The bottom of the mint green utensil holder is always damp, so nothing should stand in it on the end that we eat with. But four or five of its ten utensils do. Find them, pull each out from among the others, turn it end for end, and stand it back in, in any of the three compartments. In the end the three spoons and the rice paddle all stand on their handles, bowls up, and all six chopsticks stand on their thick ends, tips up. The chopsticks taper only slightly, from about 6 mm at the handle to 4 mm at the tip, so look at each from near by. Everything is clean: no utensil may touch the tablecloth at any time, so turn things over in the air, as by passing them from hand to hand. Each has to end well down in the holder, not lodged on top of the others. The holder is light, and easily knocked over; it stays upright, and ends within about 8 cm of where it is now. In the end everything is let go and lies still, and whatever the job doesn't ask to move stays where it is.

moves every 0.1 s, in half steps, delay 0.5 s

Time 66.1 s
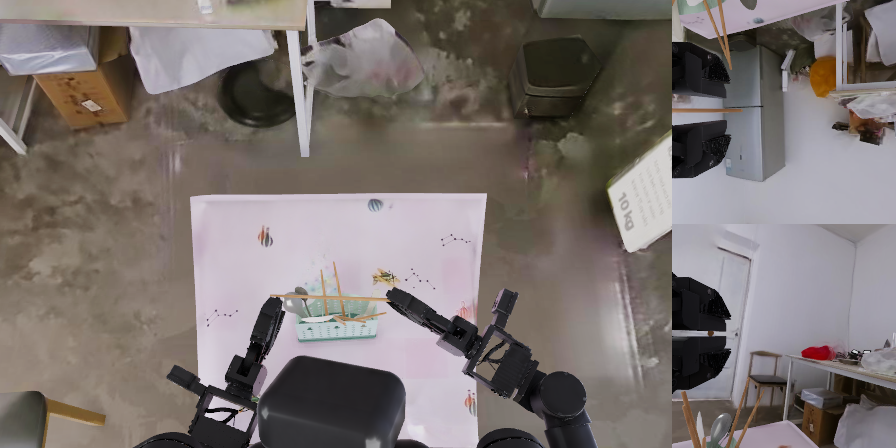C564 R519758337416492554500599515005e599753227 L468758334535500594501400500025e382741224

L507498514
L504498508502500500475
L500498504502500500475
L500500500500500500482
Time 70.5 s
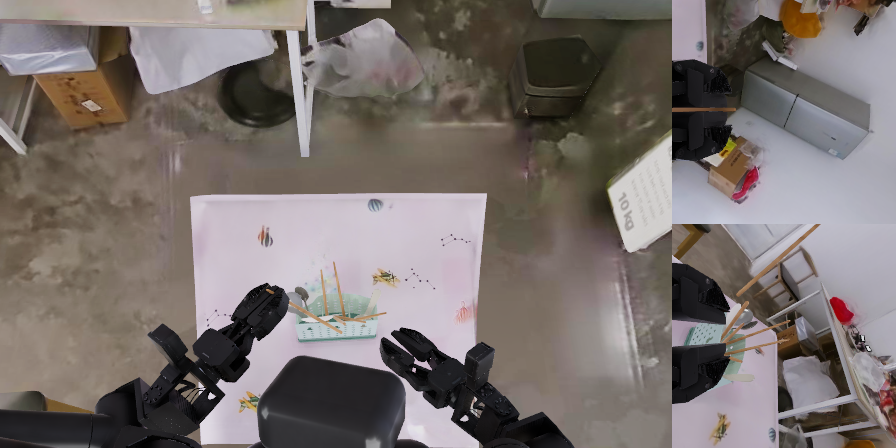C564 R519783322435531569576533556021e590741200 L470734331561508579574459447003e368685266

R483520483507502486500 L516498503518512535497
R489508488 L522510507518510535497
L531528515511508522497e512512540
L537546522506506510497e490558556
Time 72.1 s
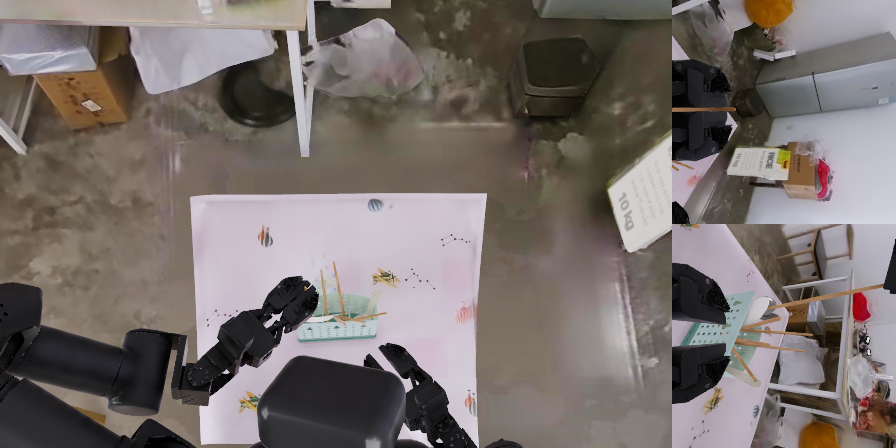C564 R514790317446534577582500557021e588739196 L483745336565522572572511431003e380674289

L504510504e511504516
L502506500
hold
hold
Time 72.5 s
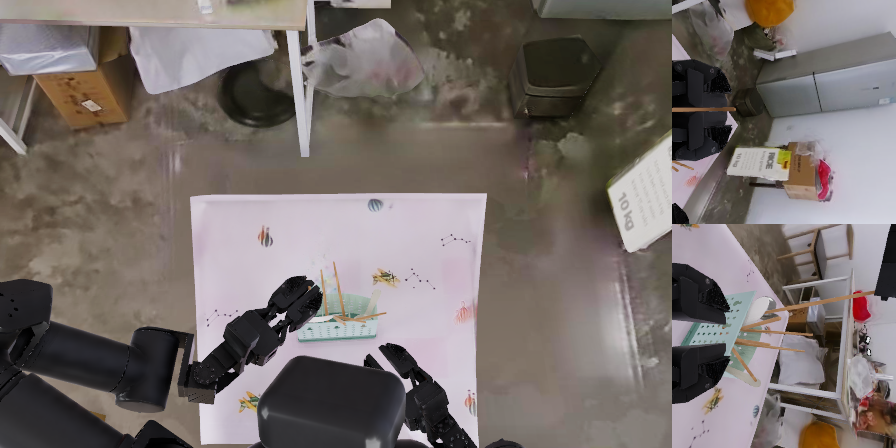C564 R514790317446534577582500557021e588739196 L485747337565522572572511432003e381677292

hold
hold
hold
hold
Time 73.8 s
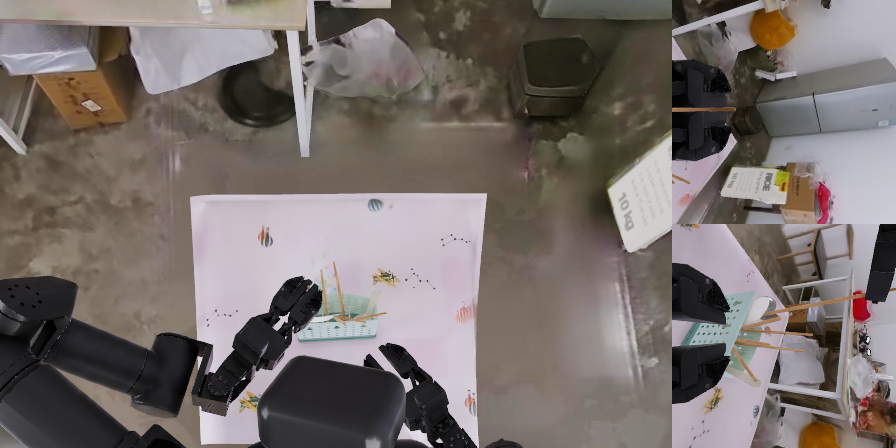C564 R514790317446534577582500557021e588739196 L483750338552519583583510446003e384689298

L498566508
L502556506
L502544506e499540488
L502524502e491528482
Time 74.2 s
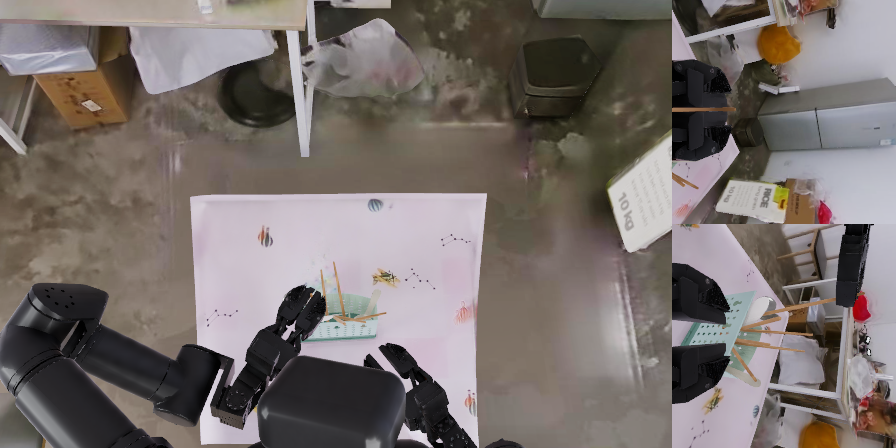C564 R514790317446534577582500557021e588739196 L484763340548518586586509450003e386704301

L498520504
L500520504
L502522504
L502516502
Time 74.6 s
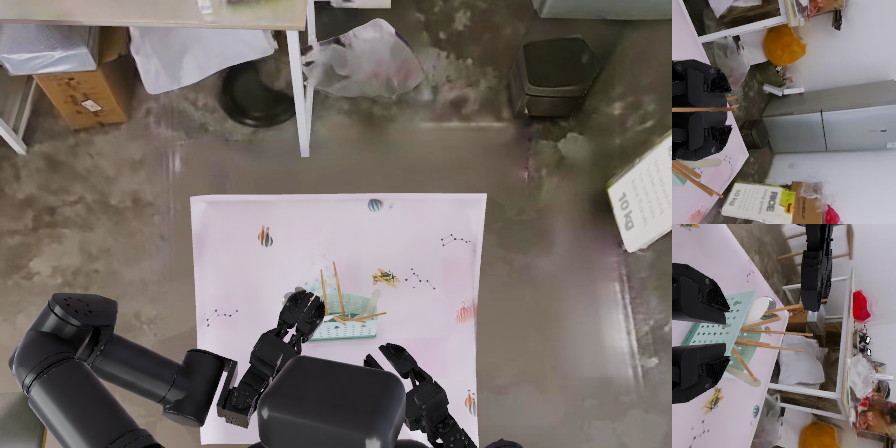C564 R514790317446534577582500557021e588739196 L484774341548518586586509450003e387713301

L502514502e495516488
L502514502e493516486
L498514504
L500514504
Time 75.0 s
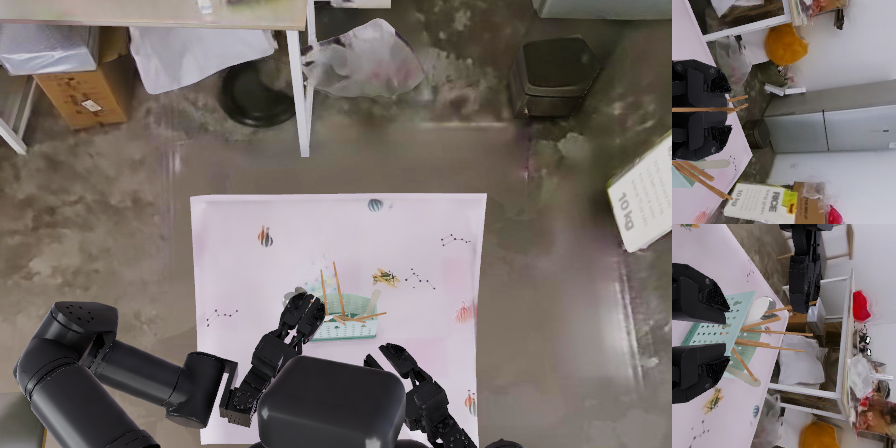C564 R514790317446534577582500557021e588739196 L483779342547518586587509451003e387717299

L500508502
hold
L502498500500500500514
L502498500500500500513
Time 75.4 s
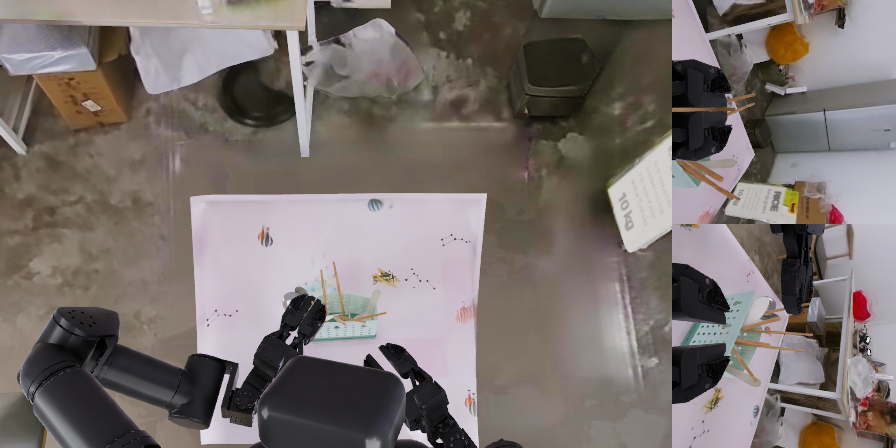C564 R514790317446534577582500557021e588739196 L483781342547518586586509451003e387720298

L502498500500500500511
L500500500500500500505
hold
hold
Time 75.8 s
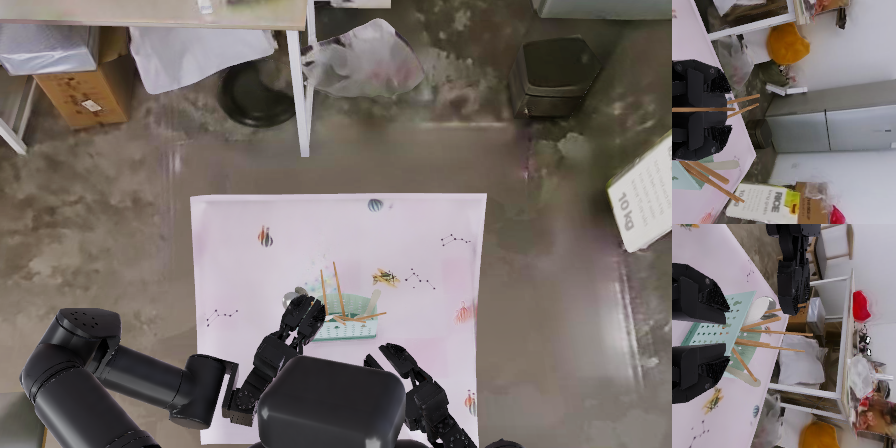C564 R514790317446534577582500557021e588739196 L483783343547518586586509451005e388721298

hold
hold
hold
hold
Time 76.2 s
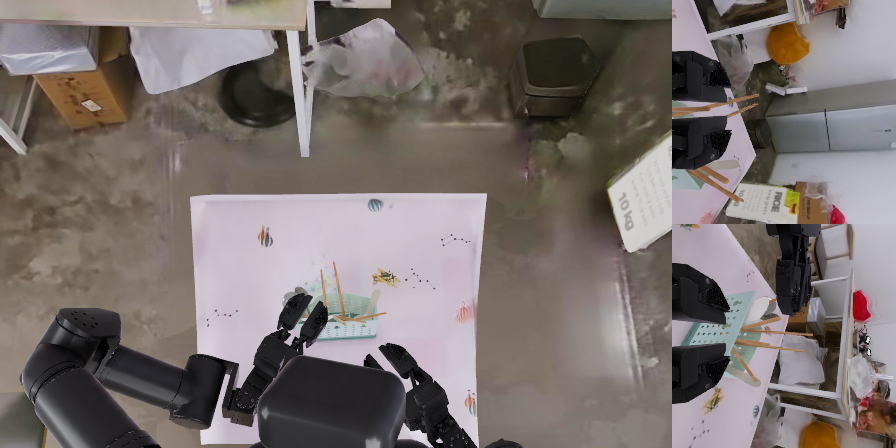C564 R514790317446534577582500557021e588739196 L483782342547518586586509451015e387721297

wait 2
L489488478
L478476457
R507488526486492499500 L470476445
R514476549472486499500 L470478445
R521452569478484497500 L476512447490504500500e464494454
R521454565480484497500 L484542451482508501500e472500459
R518464551488490497500 L487542467484504503500
R518466553488492497500 L491544468484506503500
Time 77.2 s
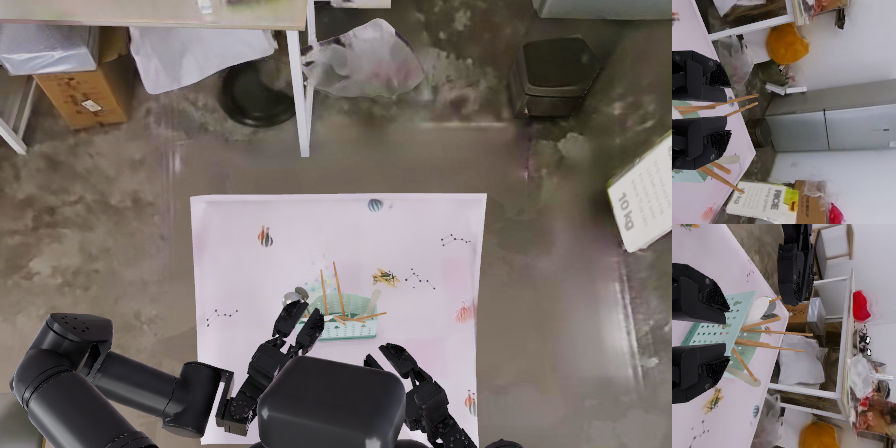C564 R514792317444540573581505559021e589742200 L480779335548518586586509450015e383719294

R514470551478488499500 L494556464480508501500
R520468555486492497500 L491552470482506503500
R523466561484490497500 L495526484492502502500
R519466561472486499500e534482685 L498504496
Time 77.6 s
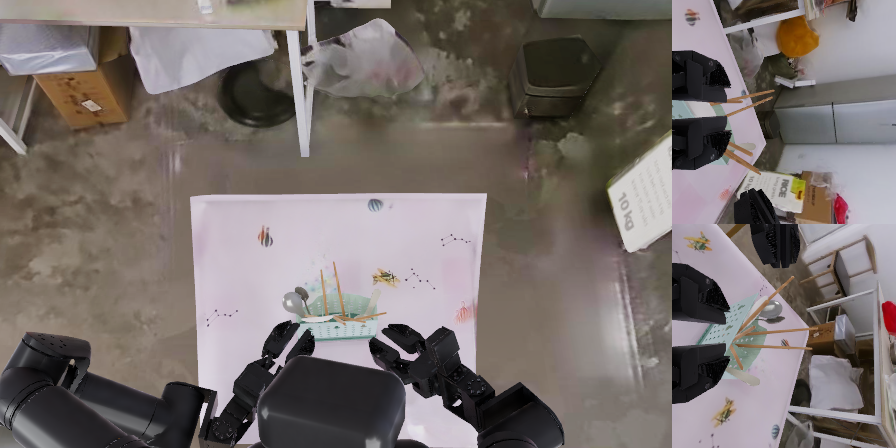C564 R517785327438552559575515565021e591754218 L476784326551526582584505447015e378719287

R528476579472486497500e564442679
R536500579470486495500e565420655
R531504561482496495500
R507520524488496499500
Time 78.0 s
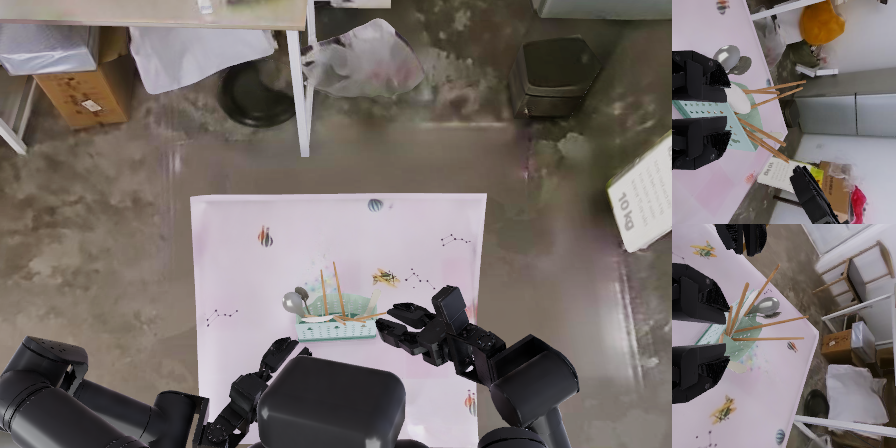C564 R518782333433561543568527568021e592760243 L476792320554535577582500443015e378719286

R503530516492496500500e535462514
R507532514494496500500e538460510
R508528510494498498500
R504522508494498498500
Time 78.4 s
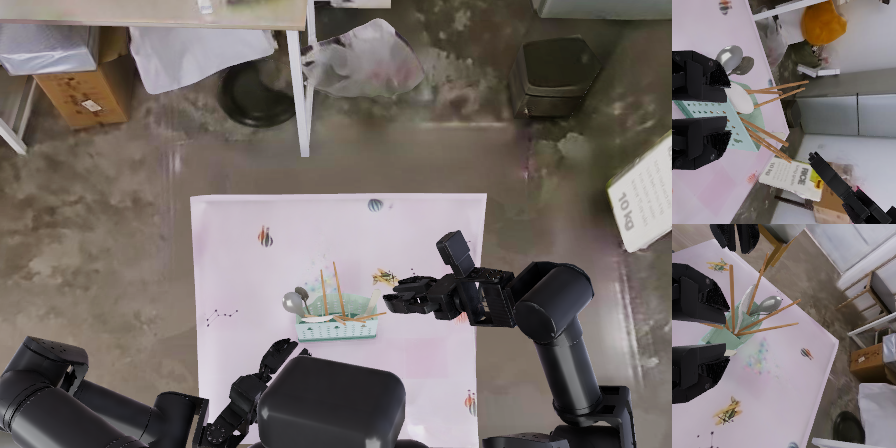C564 R522780346431568526563538568021e599752269 L476792320553535577582500443015e378719286

R502514508e519472513
R502512508498498500500e525468511
R508516510
R504514508496498500500
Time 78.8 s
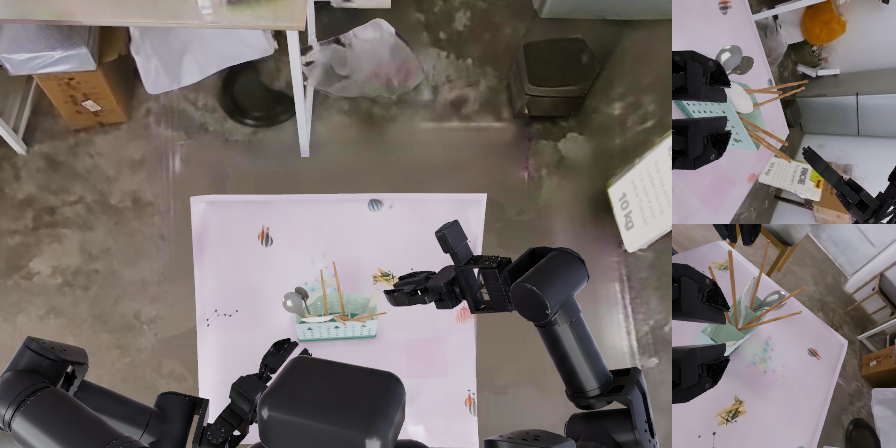C564 R523786348431569520561541568021e604746273 L476792320554535577582500443015e378719286

R504512506
R502506506
Re508486506
R502498504e508486506
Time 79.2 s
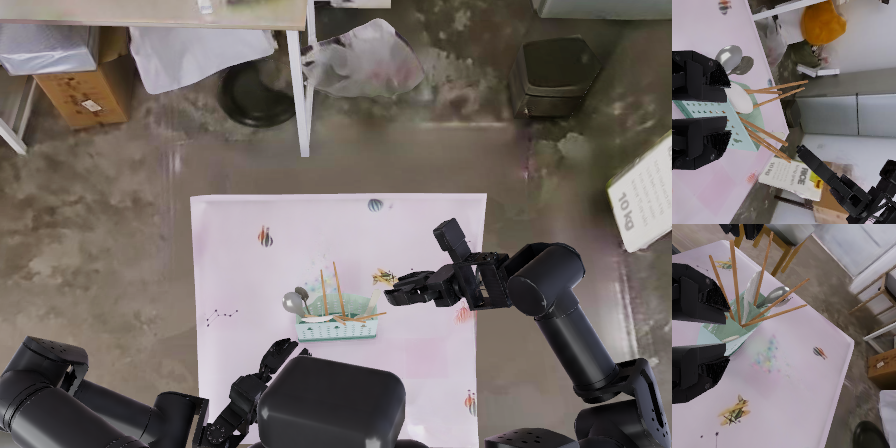C564 R523789349431570518560542568021e606743275 L476792320554534577582500443015e378719286

R506500506
R502498504
R502498504
R502496504
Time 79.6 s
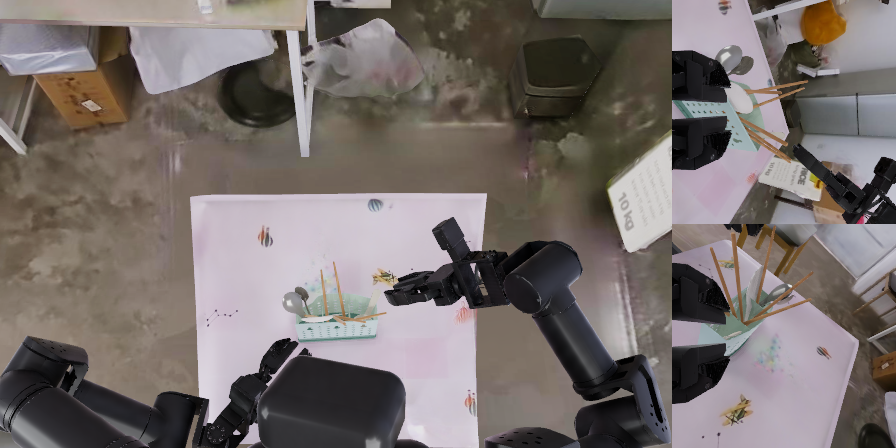C564 R523790350430570516559544567021e606742276 L476792320554534577582500443015e378719286

R502498502
hold
hold
hold
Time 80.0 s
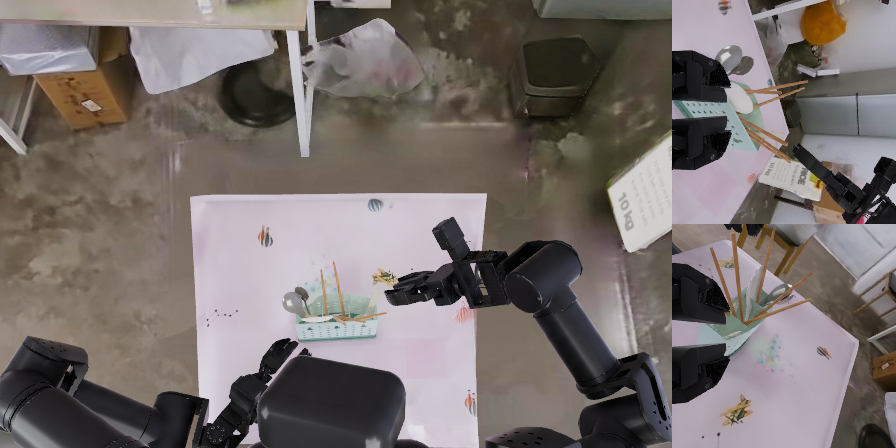C564 R523790350430570516560543567021e607741276 L476792320553534577582500443015e378719286

R500504502504490506500
R500506504509478514500
R504514502509474516500
R502516502509476516500
R500518502509476516500
R498516502509474516500
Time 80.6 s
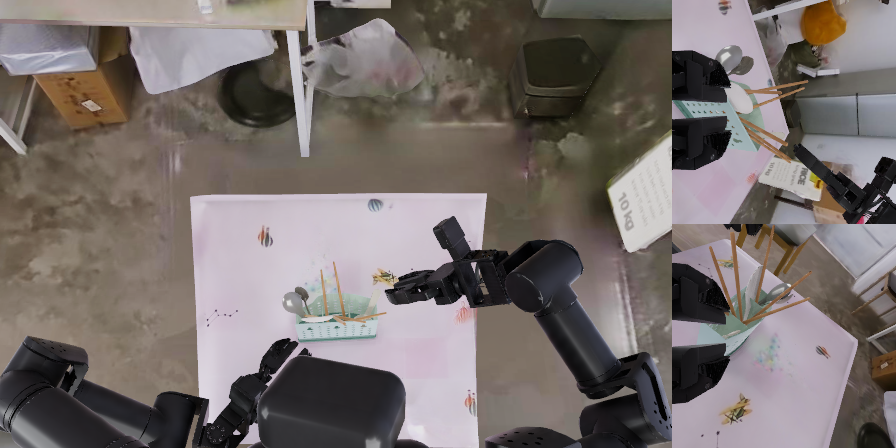C564 R523790351428568516557544570021e608740276 L476792320553534577582500443015e378719286

R484524503506484510500
R470526503502494504500
R468522497500496504500
R482512499
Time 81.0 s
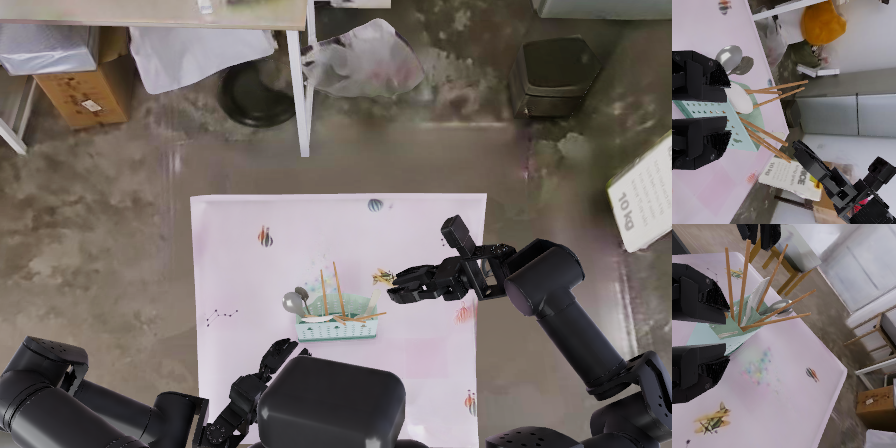C564 R524791352419558506537543582021e609738276 L476792320553534577582500443015e378719286

R486512499
R484512499
R482512499
R486512501
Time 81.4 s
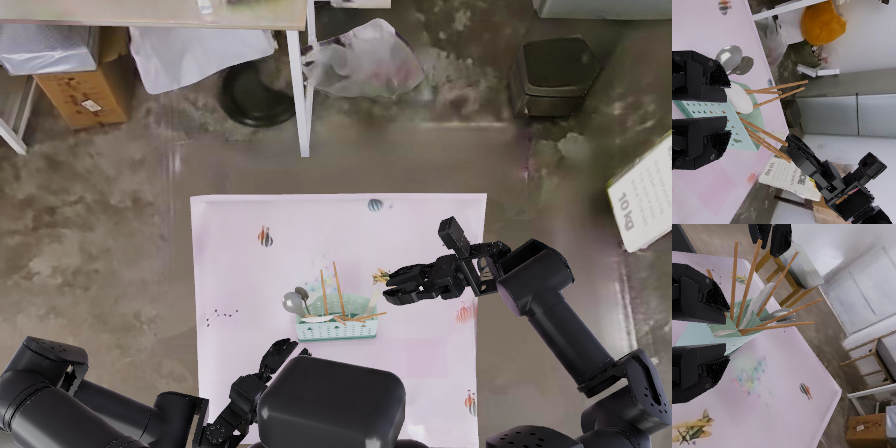C564 R519796352415553501528542586021e607740278 L476792320553534577582500443015e378719286

R486510501
R486510501
R486510501
R490508498
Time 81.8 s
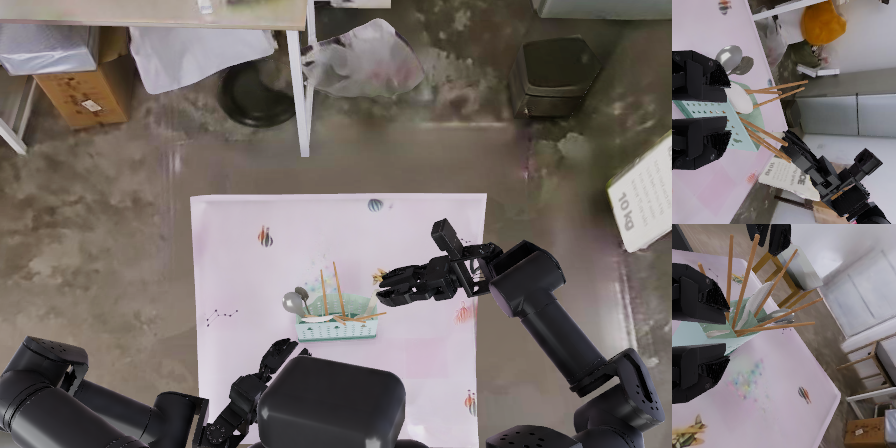C564 R517797352415553501527543586021e605742279 L476792320553534577582500443015e378719286

R494502500500498500479
R498500500500498500479
R498500500502500500485
hold
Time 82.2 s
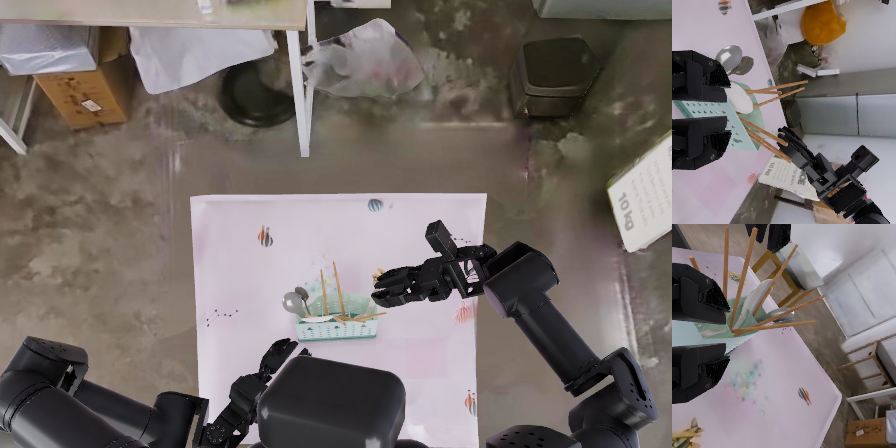C564 R514799352415553501527543586021e604743279 L476792320553534577582500443015e378719286

hold
hold
hold
hold
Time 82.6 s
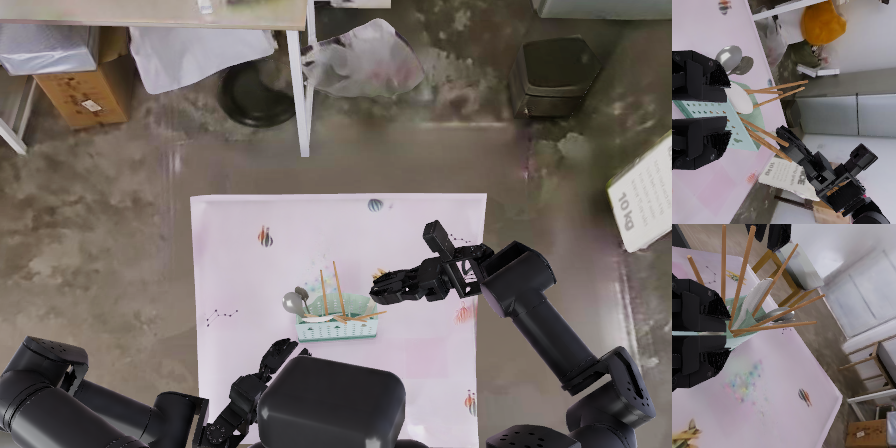C564 R514799352415553501527542587003e603744280 L476792320553534577582500443015e378719286

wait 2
R500478502 L502494500493502488524
R500454504 L502486498489502478524
R498436506 L496486500487500477519
R498434508 L500486498485500475508
R498436506 L500484500485500475500
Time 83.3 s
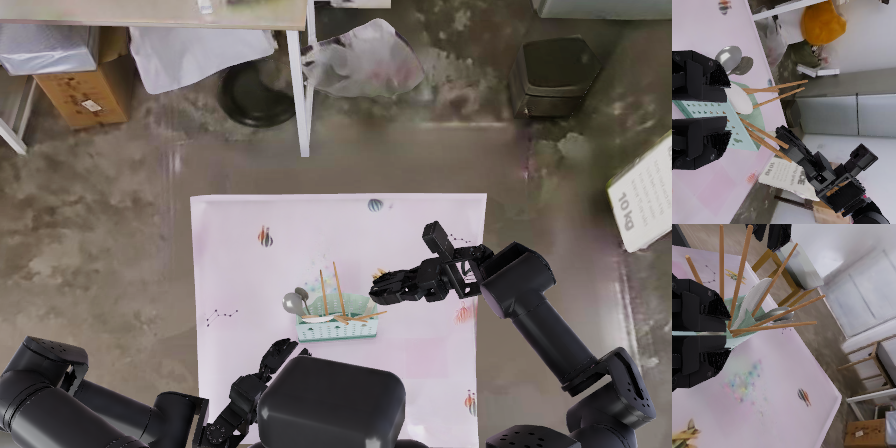C564 R514799352415553501527542587003e603743280 L476792320553534577582500443015e377719286

R498436504 L500486500485500477500
R498436506 L498486500487500477500
R498436508 L500484498487500475500
R498436510 L500486496485500475500
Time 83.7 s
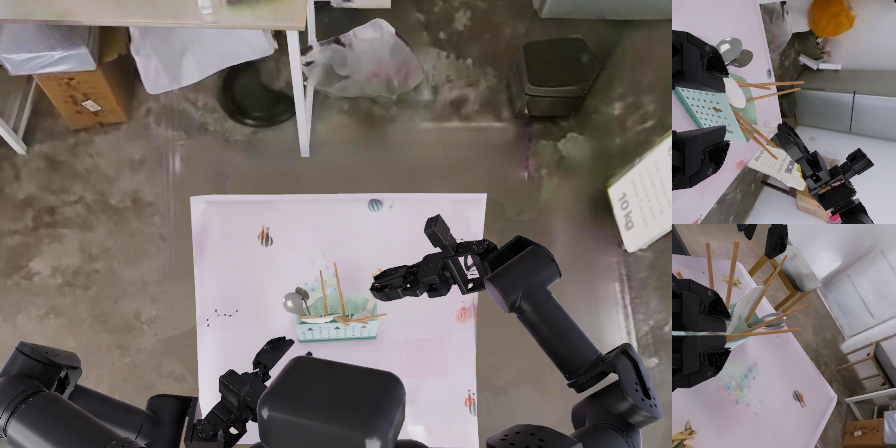C564 R514790352415553501527543586003e605741280 L476788320560531573580480443039e376718284

R498436510 L500488496485500475500
R500428508 L500488496487500479500
R500422504 L502490496487502481500
R500432504e493490518 L502492496489502484500
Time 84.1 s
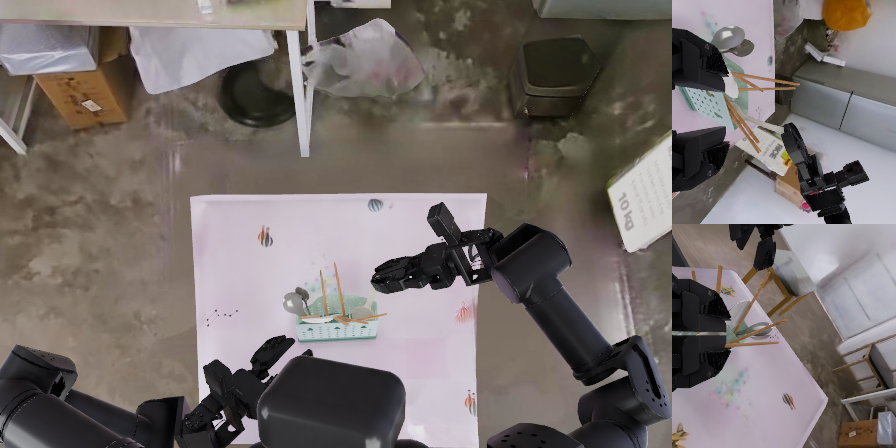C564 R514778353415553501527543586003e606737283 L477784320566526570574461445039e375718282

R500432502500500500498e493492518 L502492500491500486500e498500494
R496424496498500502498 L502490498491500484500e498502494
R496416498500502504498 L500490498491500482500
R498444500 L500496498494500490500
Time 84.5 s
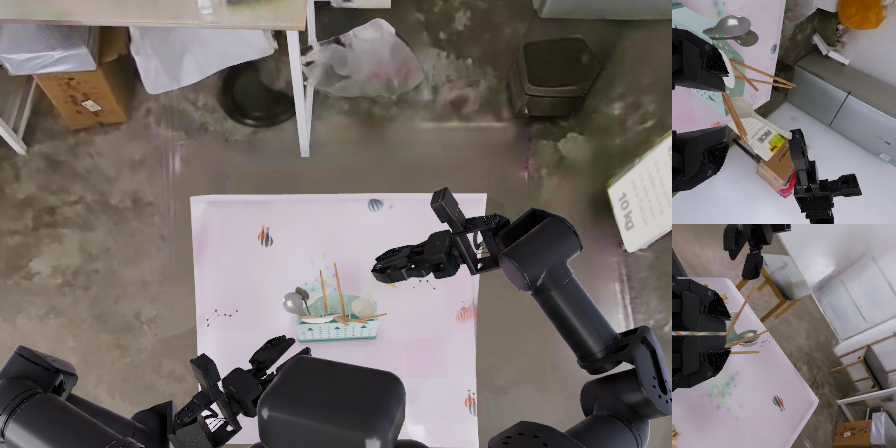C564 R514765353415553501527543586003e607734286 L477781319571522567565443450039e375718282

R498458494490508510498 L502494496489500486500
R497458484479516517498e505506488 L504484496487502477500
R501470486475522521498e513510473 L504482498487502475500
R510492492475524519498 L504484498485500475500
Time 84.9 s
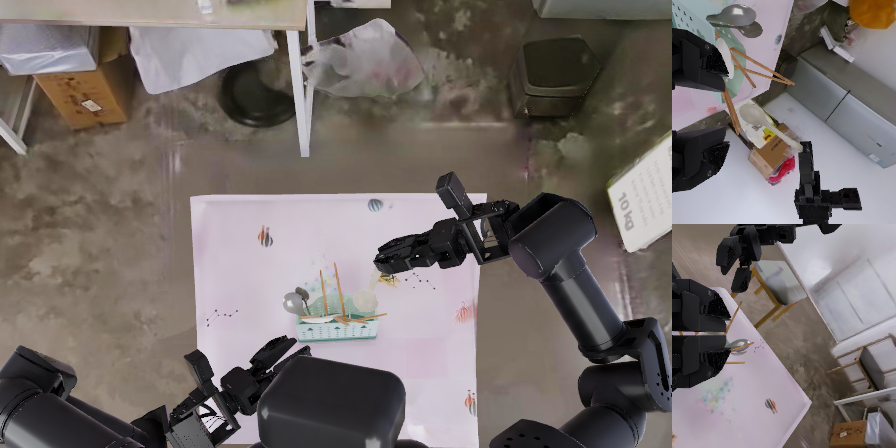C564 R514752353415553501528544585003e606732289 L477779319573517566558434453039e375718282

R505506488473522521498 L502482498485500475500e487494479
R503508488475520521498 L502482498485500477500e483492473
R503512488475522521498e529506441 L500482502487500475500
R503514486473522521498e533500434 L502480502487502475500
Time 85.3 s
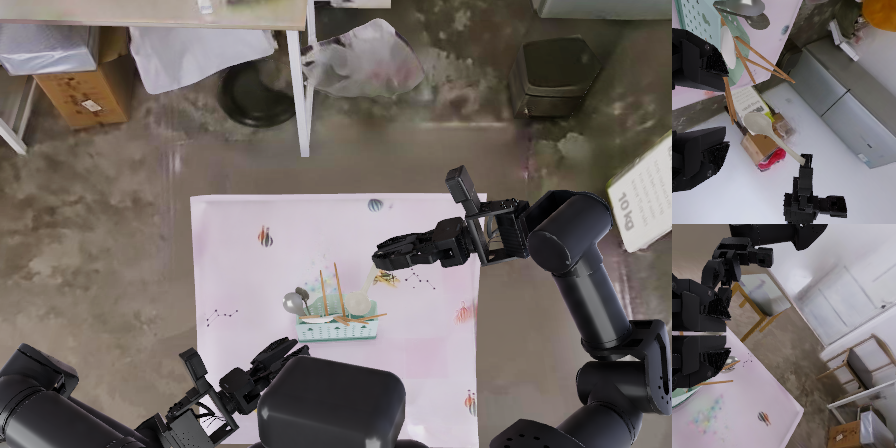C564 R513744350410544503531557577003e606733287 L478776319576512564547423458039e375717282

R505524482473520519498 L500482502485500475500
R501522480473520521498 L500478502487500475500
R503516484473522521498 L502480500487500475500
R501516482473520521498 L502482500485500475500
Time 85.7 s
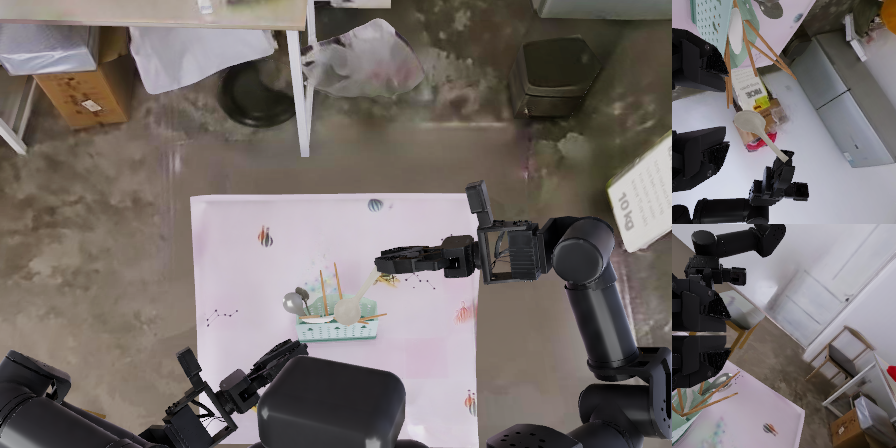C564 R513744347405530511531574559003e608738278 L478772318578504562532411466039e373716279

R501510488485512513498 L502490500491500484500
R502508490486510511498 L500490500493500486500
R500502492485512515498 L502490498491500484500
R500510490483512513498 L500490500491500484500
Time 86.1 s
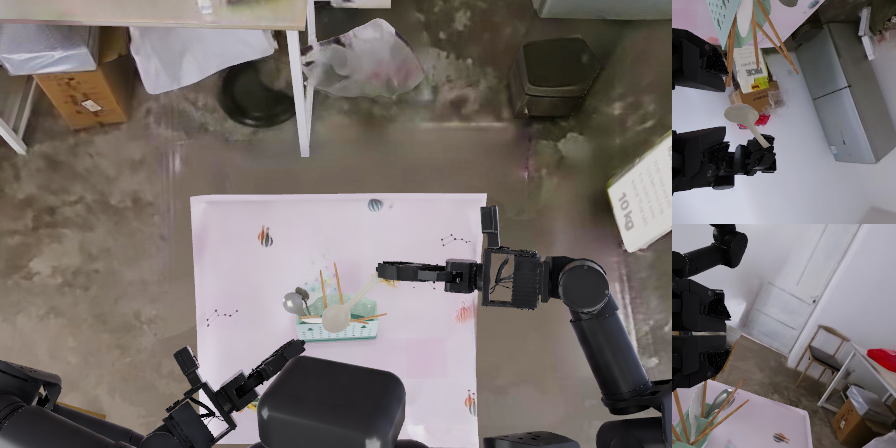C564 R514748344404519521526588539003e612740266 L478769318578496562514404476039e371715276

R500508490485514513498 L502488498491500484500
R500506490485514515498 L500490500489500482500
R499508486483514515498 L502488500489502482500
R500504492488508509498 L500494500496500490500
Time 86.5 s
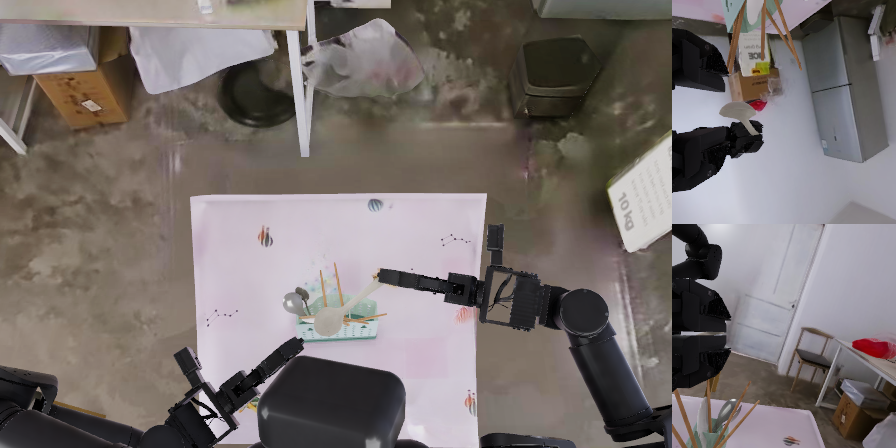C564 R515750342405513528521595525003e613742257 L479766318578491562503402482039e371715275

R500498496
R500494502
R500496502
R500496502
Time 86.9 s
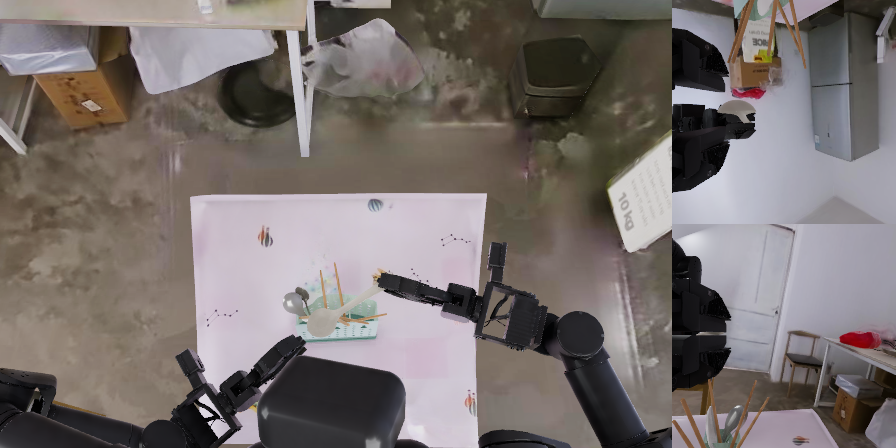C564 R515752340407509536514598512003e612744249 L479764317577486562490401490039e370715274

R500496502
R500496502
hold
hold
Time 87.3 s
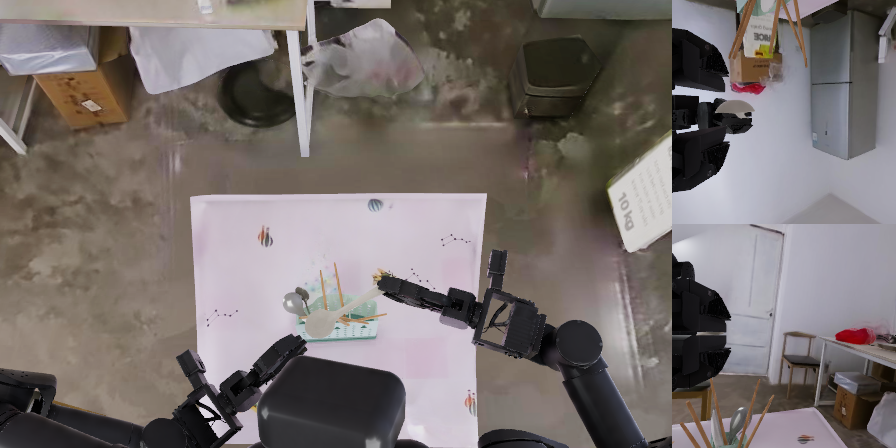C564 R515753340407508536513599510003e611745247 L479763317576485563489401490039e371715274

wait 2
L521498517500498496500
L541496532500498494500
L535494520
L527492519
L527496523
L529492523
L517496511
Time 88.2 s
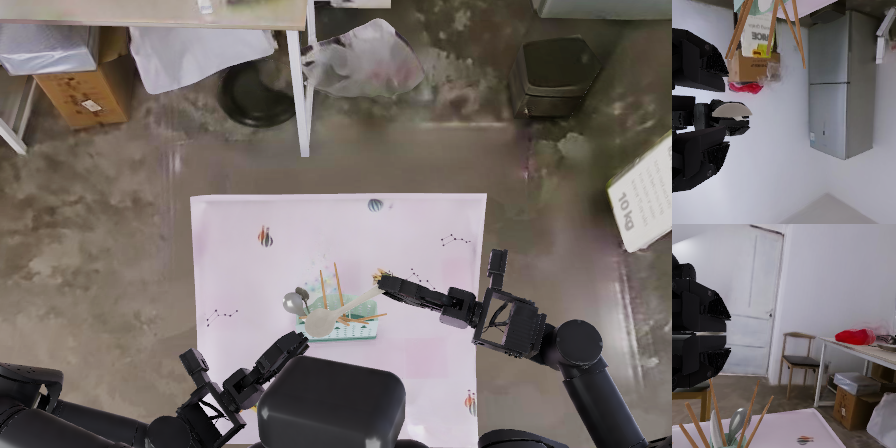C564 R515752340407508536512599510003e611745247 L483763321575484564487401490039e373717278

L513496511
L515498511
L515496511
L512498509
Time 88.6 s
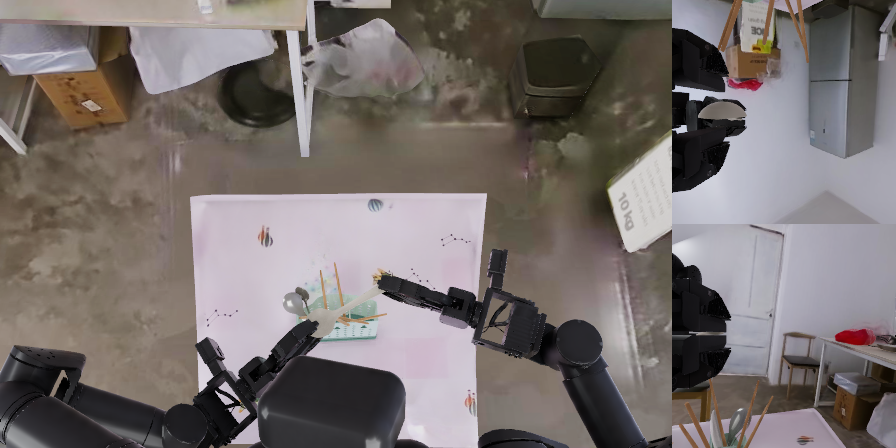C564 R515752340407508536512599510003e611745247 L488762325575483564486401489039e376720283

L510498510
L512498509
L512498509
L508500506
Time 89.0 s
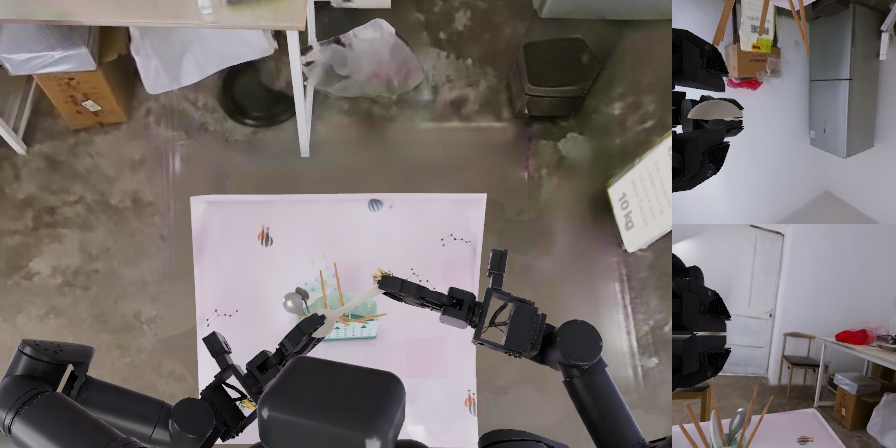C564 R515752340407508536512599510003e611745247 L491761327575483563486402489039e378721286

L502500502500500500460
L500502500500498500460
L500502500500498500470
L500502500498500500481
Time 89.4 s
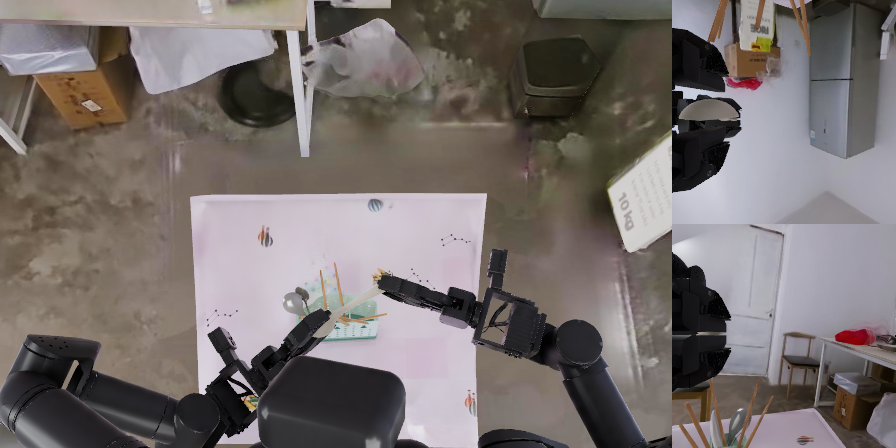C564 R515752340407508536512599510003e611745247 L493761329575483564486401489039e380722288

L500502500498500500481
L500500500500500500481
hold
hold
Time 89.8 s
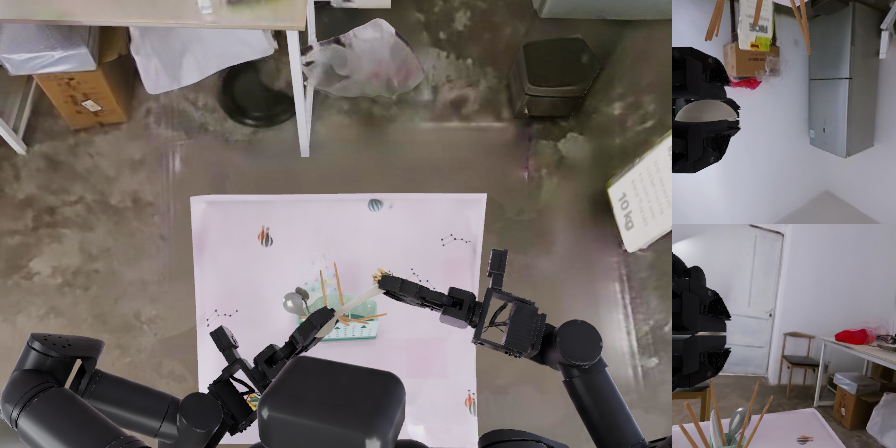C564 R515752340407508536513599510003e611745247 L493761329575482564486402489019e380722288

hold
hold
R500500500500500500522
R500500500500500500522
R500500500500500500518
R500500500500500500508
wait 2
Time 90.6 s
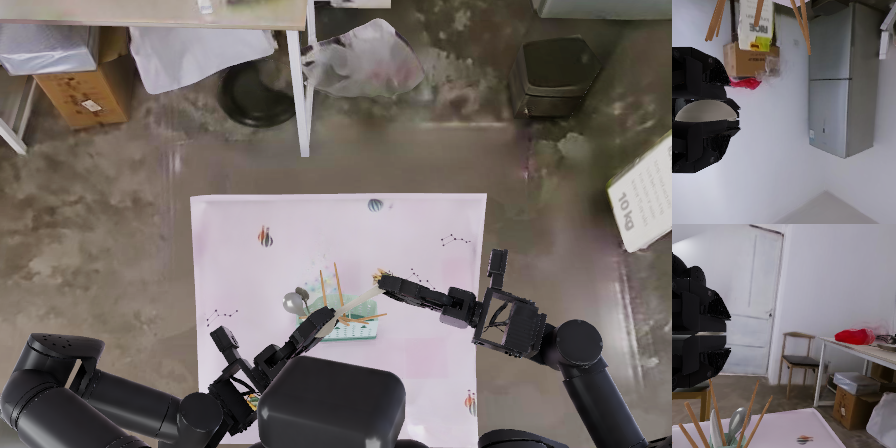C564 R515752340407508536512599510005e611745247 L493761329575483564486402489019e380722288

hold
hold
R528496505502500498500
R559492511
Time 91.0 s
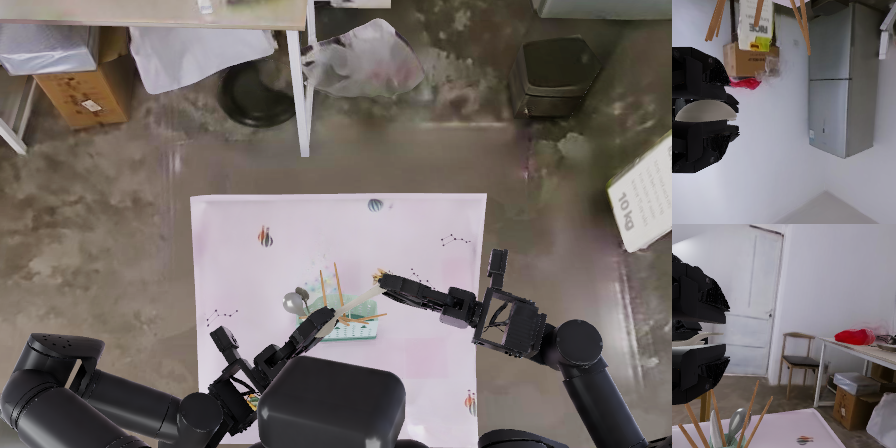C564 R515752340407508536512599510023e612744247 L493761329575483564486402489019e380722288

R575496519504502496500
R544516502513504485500 L502506506495504516490
R517536487521506473500 L503512512491508530490
R495536474523506473500 L499502518494508534490
R489534472525506475500 L501500520494508534490
R485534471525504475500 L501500520494508534490
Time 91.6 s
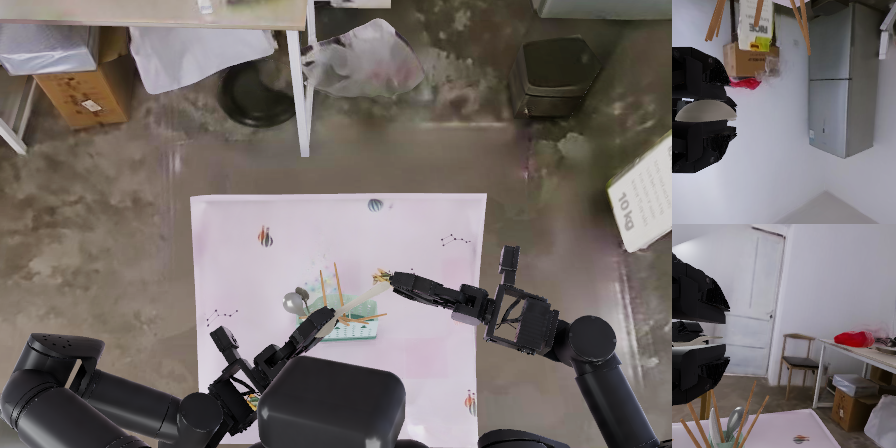C564 R523750341407507536513598512023e613742246 L493761329575483564486402489019e380720288

R487534471525504475500 L501500520494508534490
R487534471525504473500 L501500520494508534490
R485534469525504473500 L501498520494508534490
R483532471525504475500 L501498520494508534490e500456502
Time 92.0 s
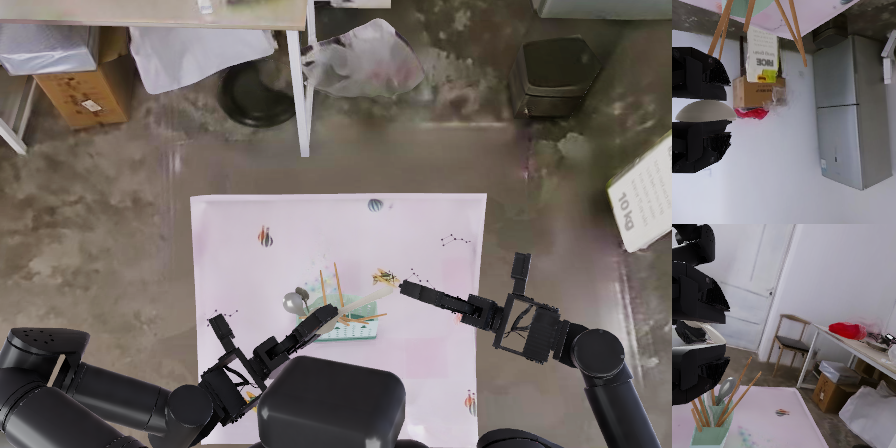C564 R525758338412519543533590528023e612743238 L494765332580507560511401498019e377711288

R483534469525504475500 L505498520494508534490e504458508
R481536467525504475500 L505498522493508532490
R478536465523504475500 L505498520493508532490
R478536465521504477500 L503500522494508534490
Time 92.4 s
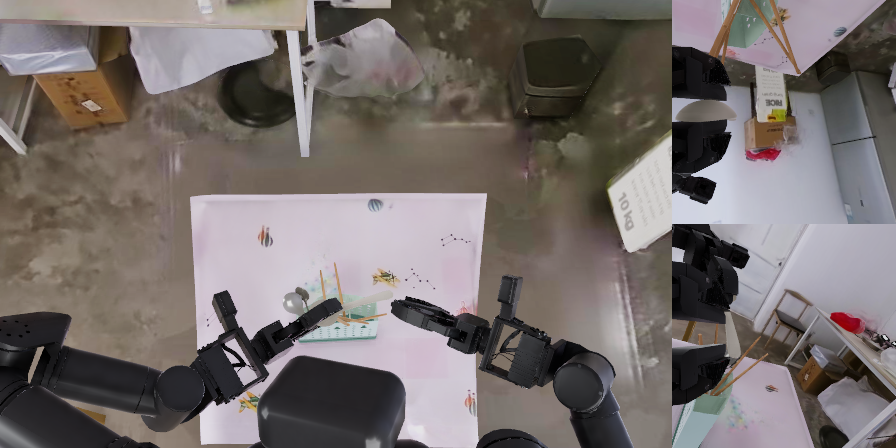C564 R522766333418529550552574542023e606746227 L494768335578532554536407504019e376700289

R476536465521504477500 L505498522494510534490
R476538463523504475500 L505498522494510534490
R476538463523502477500 L505498524494508534490
R476540463521502477500 L505500522494508534490e542474534
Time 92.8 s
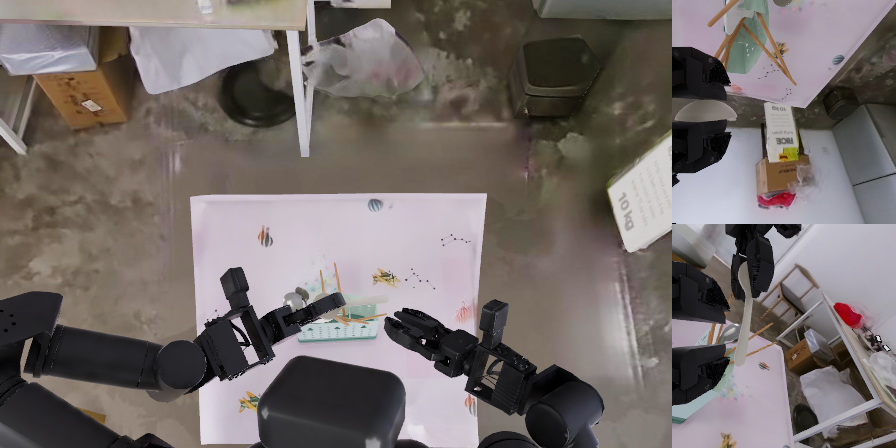C564 R521774329427534560567552552023e600745215 L494770337569555546559420508019e379691293

R480544465519504477500 L505500522493508532490e539486532
R485528473509502488500 L507498514495506518490
R487526477508502490500 L506500510497506516490
R493524484513504485500 L500504510495504520490e523506521
